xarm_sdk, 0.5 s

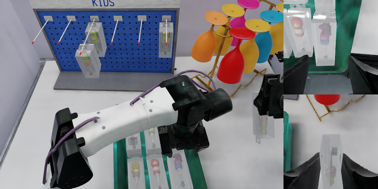R 258 -298 275, 85 7 -53, 8 -100 -1, 30. L 173 -84 162, 25 -1 -97, 15 -99 5, 68. Camera -122 -4 751, 65 5 -76, 2 -100 -4
right.set_servo_cartesian([257.6, -298.3, 275.4, -179.4, -58.1, 4.3])
right.set_gripper_position(280)
left.set_servo_cartesian([173.0, -83.6, 162.5, 177.2, -14.2, 9.5])
left.set_gripper_position(637)

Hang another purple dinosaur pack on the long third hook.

right.set_gripper_position(150)
left.set_servo_cartesian([165.0, -77.7, 151.6, 181.0, -13.5, 7.8])
left.set_gripper_position(635)
